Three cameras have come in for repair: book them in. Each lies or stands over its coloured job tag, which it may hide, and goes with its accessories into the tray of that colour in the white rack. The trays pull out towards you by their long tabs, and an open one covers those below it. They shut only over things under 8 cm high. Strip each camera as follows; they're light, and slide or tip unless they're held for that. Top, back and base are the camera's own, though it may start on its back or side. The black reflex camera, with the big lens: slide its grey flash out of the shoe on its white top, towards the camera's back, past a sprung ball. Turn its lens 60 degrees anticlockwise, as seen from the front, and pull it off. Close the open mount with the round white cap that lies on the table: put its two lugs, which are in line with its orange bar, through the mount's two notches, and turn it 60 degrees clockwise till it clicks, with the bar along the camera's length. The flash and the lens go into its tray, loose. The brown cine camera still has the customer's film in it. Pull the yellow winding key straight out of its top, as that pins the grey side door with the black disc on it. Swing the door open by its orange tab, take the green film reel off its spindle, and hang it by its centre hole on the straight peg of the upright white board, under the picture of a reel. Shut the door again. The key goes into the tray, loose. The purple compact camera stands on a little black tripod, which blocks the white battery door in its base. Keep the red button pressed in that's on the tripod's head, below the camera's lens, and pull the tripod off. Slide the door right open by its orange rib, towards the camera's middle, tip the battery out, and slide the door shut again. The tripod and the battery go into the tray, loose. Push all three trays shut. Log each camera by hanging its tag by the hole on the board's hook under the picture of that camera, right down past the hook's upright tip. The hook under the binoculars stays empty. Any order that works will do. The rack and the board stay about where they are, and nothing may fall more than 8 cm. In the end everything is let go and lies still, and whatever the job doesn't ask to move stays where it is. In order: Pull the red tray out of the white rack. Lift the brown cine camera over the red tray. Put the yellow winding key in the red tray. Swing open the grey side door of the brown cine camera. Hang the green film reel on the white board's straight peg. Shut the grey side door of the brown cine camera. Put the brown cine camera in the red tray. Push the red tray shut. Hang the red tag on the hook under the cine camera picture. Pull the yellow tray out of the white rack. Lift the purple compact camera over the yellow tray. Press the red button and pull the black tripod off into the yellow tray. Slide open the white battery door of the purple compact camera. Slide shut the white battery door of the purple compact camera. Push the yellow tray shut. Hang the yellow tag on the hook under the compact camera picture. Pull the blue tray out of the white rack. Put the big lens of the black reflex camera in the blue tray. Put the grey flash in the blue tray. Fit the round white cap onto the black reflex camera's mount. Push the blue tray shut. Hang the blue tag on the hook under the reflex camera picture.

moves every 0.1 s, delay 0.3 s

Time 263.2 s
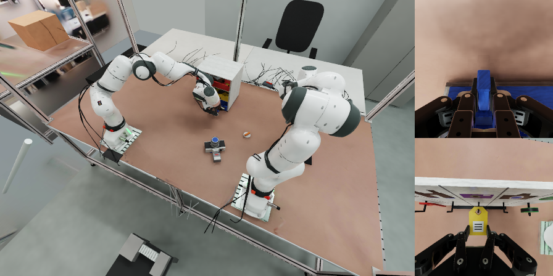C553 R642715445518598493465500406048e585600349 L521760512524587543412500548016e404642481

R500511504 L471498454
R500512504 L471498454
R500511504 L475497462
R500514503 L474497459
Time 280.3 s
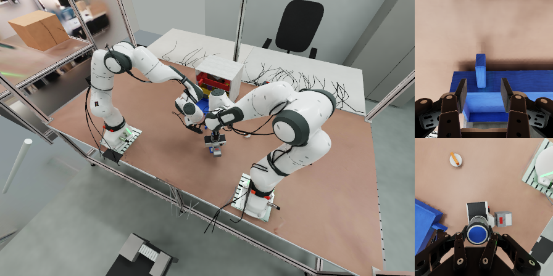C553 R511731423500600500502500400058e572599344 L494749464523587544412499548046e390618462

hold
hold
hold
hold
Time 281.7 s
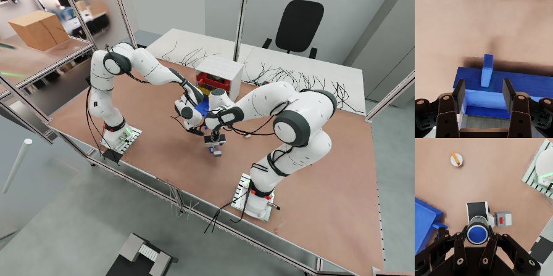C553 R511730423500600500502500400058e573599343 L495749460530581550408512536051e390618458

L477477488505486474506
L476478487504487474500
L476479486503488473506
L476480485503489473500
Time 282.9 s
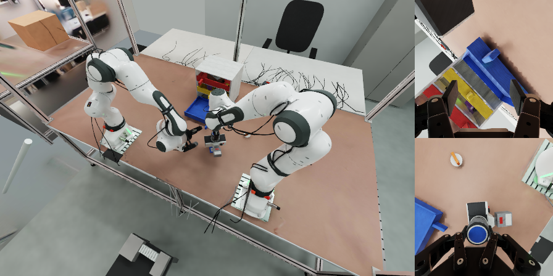C553 R511730423500600500502500400058e573599343 L482739444553544573431572506067e386616441

R489480532499495501490 L492497491499498473500
R485481544499496501490 L494498493498500475500
R484487547498497500490 L497498495498500479500
R482496550497497500490 L500497497498501480500
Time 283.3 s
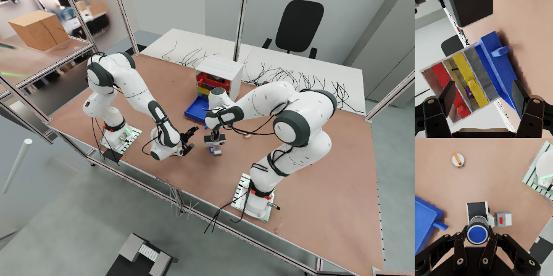C553 R510728424500600500505500400058e572599344 L478736439558528576453588503072e387619435

R482504549497497499490 L502496499498501481500
R483508546497497499490 L504497499498502482500
R485509540497497498490 L504498499499502484500
R487507534497498498490 L504499500499502487500
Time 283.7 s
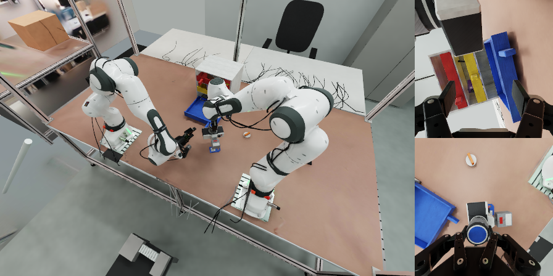C553 R507722435498600501508501400058e570599348 L476736438561517577472596501072e390622431

R490505529497498498490 L504499500499502489500
R492504525498498498490 L504499500499502490500
R494503522 L504498500499502491500
R495504520 L504498500499502492500
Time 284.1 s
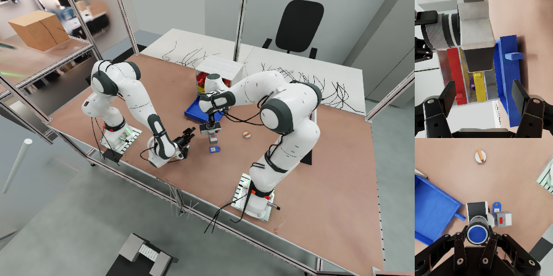C553 R502722445498600500511500401058e565601357 L477736438563509577486599500072e393626429

R496504519 L504498500499503493500
R497505519498499499490 L503498500499503493500
R497505519 L503498500499503493500
R498506517 L502499500499503494500
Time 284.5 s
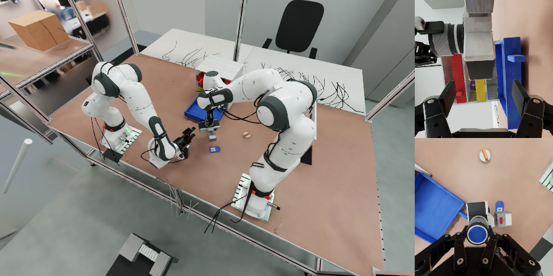C553 R501722448497600499512500401058e564601360 L477735438563506577491600500072e394627428

R498507514 L502499499499503495500
R498507511 L502499499500502496500
R498507509 L502499499500502497500
R498506508 L501499499500502498500
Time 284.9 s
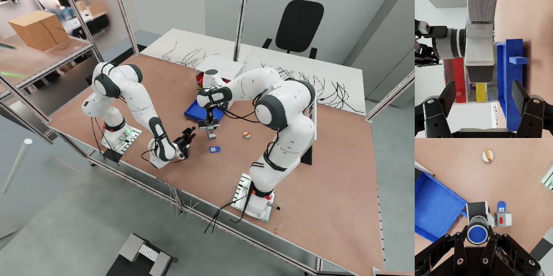C553 R500721451497600499513500401058e563602362 L477735439564504577495600499072e394628428

R498506508
R498505506
R499503503
hold
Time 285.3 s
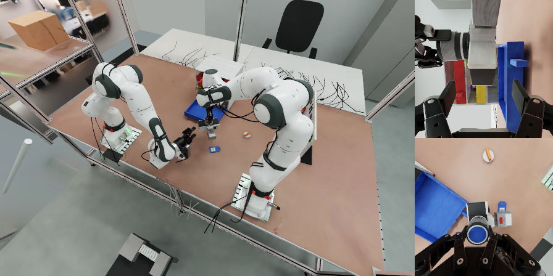C553 R500722452498600498513498401058e562602363 L478735438565503576497600499072e395628428

R500498498
R501497498
R501497498
R501498497
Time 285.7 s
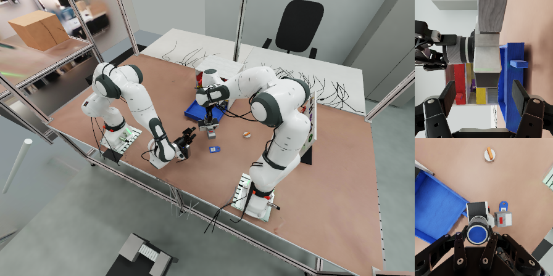C553 R500724454498600497513497401058e561603366 L478735438565502576498600499072e395628428

R501498497
R501498497
R502498498
R502498498
R503498498
R503499498
R502500498
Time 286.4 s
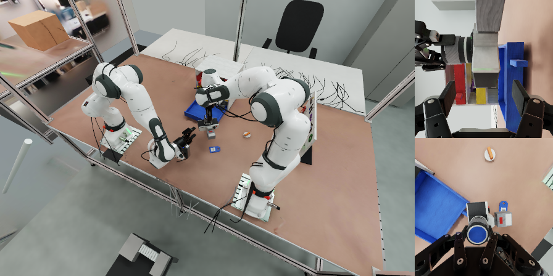C553 R499723454498600497513497401058e561603366 L478735438565502576497600499072e395628428

R502502498
R502502498
R501502499
hold
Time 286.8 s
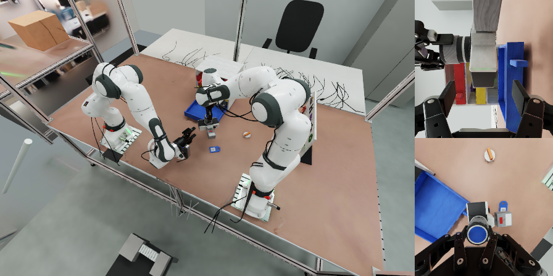C553 R499723454498600497513498401058e561603365 L478735438565502576497600499072e395628428

hold
R499500502
R499500502
R499500502
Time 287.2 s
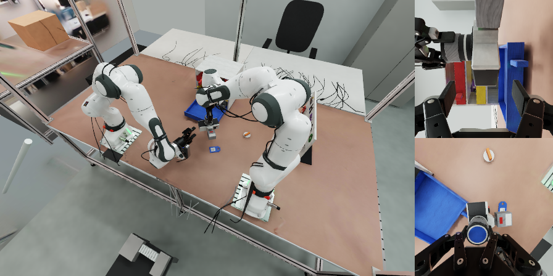C553 R500723453498600497513497401058e561603365 L478735438565502576498600499072e395628428

R499500502
hold
hold
L507500509
L514499517
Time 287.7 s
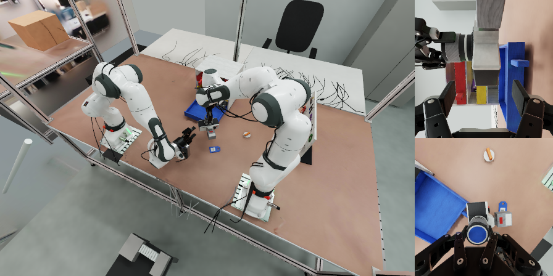C553 R500723453498600497513497401058e561603365 L478735439565502576498600499072e394628428

L513500517
L515502520
L515503519498500502500
L514503516497500502500
L513503515498500502500
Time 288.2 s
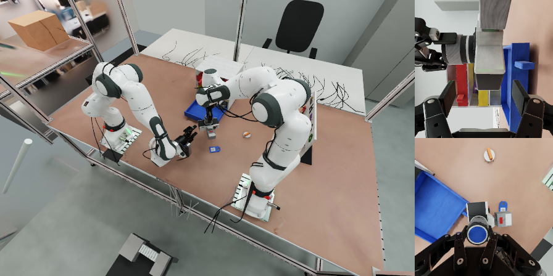C553 R500723453498600497513498401058e561603365 L480734442566500576499600501072e395628429

L512503513
L511503511
L510504510
L510504508
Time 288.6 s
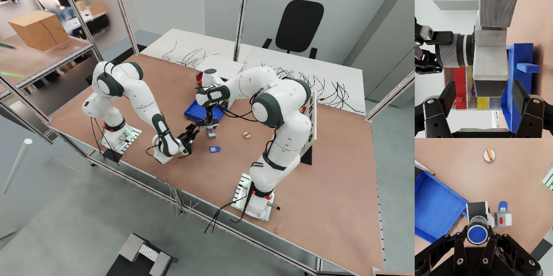C553 R500723453498600497513498401058e561603365 L484734446566501575499600500072e395627431

L510504508
L510504508
L510504507
L509504505
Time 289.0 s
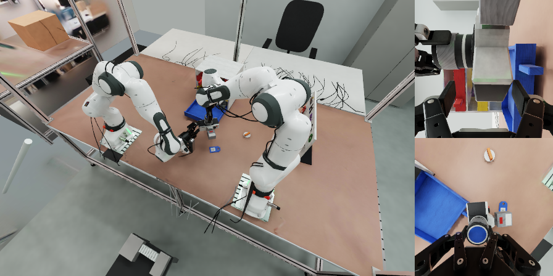C553 R500723453498600497513498401058e561603365 L485734449566501575499600500072e396627433

L508504503
L508504502
L507504502
L507503502
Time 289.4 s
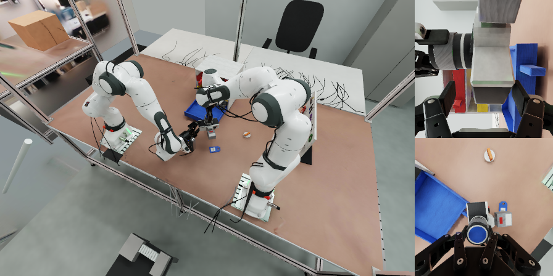C553 R500723453498600497513498401058e561603365 L486734451566501575499600500072e396627433

L505502502
L503502501
L501502499
L500502498
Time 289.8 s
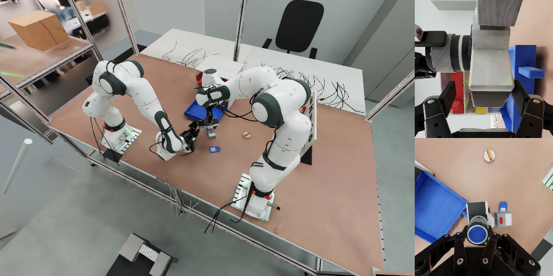C553 R500723453498600498513498401058e561603365 L488734451566503575498600498072e396627434

L500502498500500500460
L500502498500500500460
L500502498500500500460
L500501499500500500460
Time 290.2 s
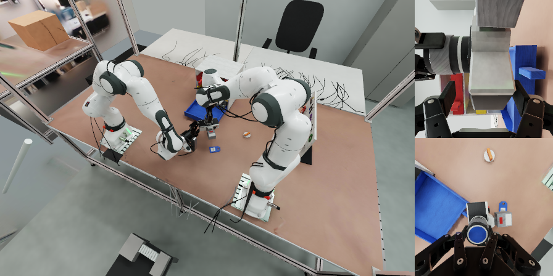C553 R500723453498600498513498401058e561603365 L488734451566503575497600498070e396627434

L500496500501500499460
L500496500501500499460
L500496500501500499460
L500496500
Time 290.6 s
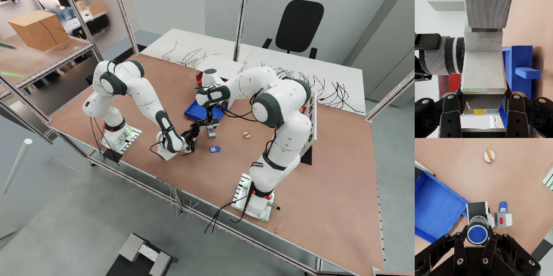C553 R500723453498600498513498401058e561603365 L488736451566504575496600498043e397628434

L500496500
L500496501
L500496501
L500496501
L500496500
L500496500
L500496500
L501496500
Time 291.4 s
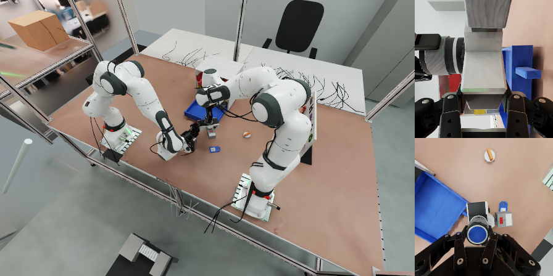C553 R500723453498600498513498401058e561603365 L488736451566504575496600498043e397628434

L501497500
L501497500
L501497500
L501497500
L501497500
L501497500
L501497500
L501497500
R501501499500489500490 L501497500
R501501499500479500490 L501497500
R501501499500469500490 L501497500
R500501499500465500490 L501497500
R500502499501463500490 L501497500
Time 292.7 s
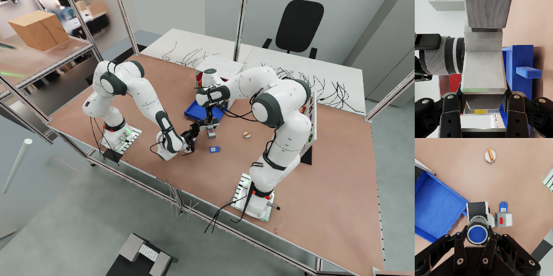C553 R500723454498600498519498402058e561603365 L488735451566504575496600498044e397628434

R500502499500462500490 L501498500
R500502499500461500490 L501498500
R500503498500461500490
R500503498500462500490
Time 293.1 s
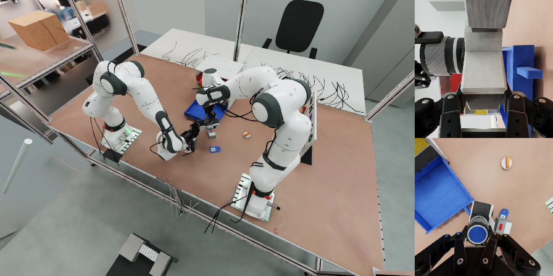C553 R500722454498600498547499412058e561603365 L488735451566503575496600499044e397628434

R500503498500462500490
R500504498500462500490
R500504498500461500490
R500504498500472500490
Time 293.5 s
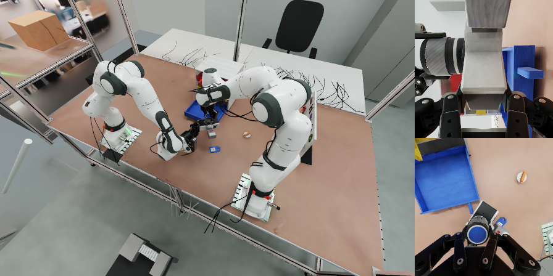C553 R500722454498600498578500438058e561603365 L488735451566503575497600499044e397628434

R500504498500482500490
R500500498500490500490
R500495498500494499490
R500491498500495499490
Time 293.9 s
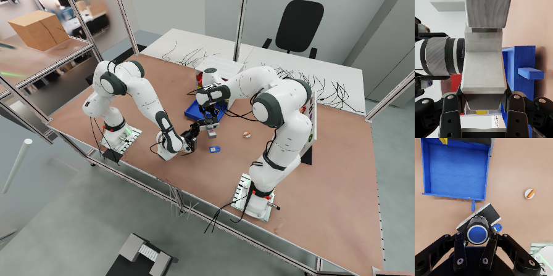C553 R500722454498600498592501460058e561603365 L488735451566503575497600499044e397628434

R500487499500495499490
R500489499500496500490 L499502501
R500491499500496500490 L498504501
R499494499501496500490 L497506501
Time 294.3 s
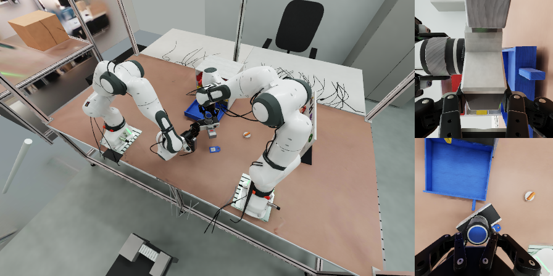C553 R500721454498600498593501463058e562603365 L489734451566502575497600499044e396627434

R499495499501496500490 L497507501
R499495499501496500490 L497507501
R499495499501496500490 L497507501
R499495499500496500490 L497507501
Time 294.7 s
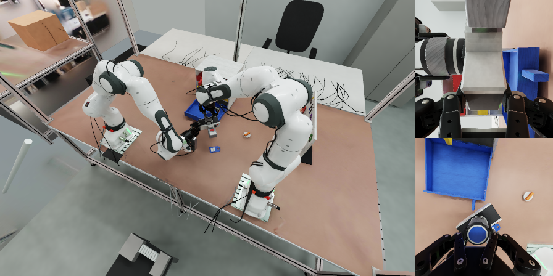C553 R500720454499600497593500463058e562603364 L489733451566502575498600499044e396627434

R499495500 L497507501
R499495500 L497507501
R500495500 L498507501
R500496499 L499506501
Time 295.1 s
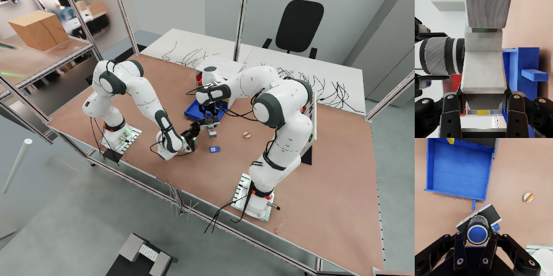C553 R500720453499600498594500466058e562603364 L489733451566502575498600499044e396627434

R501497500 L500505500
R502499500 L500503500
R503501502
R503503502 L500501498
